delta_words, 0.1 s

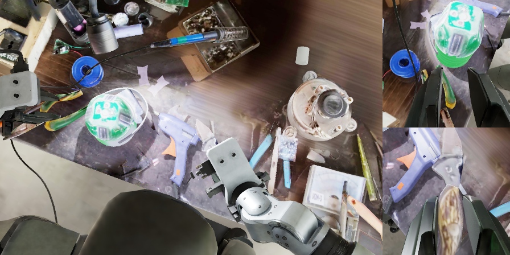R 52 940 80, -30 80 52, 88 2 47, 22. L -224 887 167, 73 69 1, 8 -6 -100, 24. Camera 1017, 0 99 15, 100 0 0

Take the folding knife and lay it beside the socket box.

R left 3 up 8 away 3 tipaway 2 ccw 4 close 22 L right 17 up 4 away 1 cw 5 tipright 1 close 1
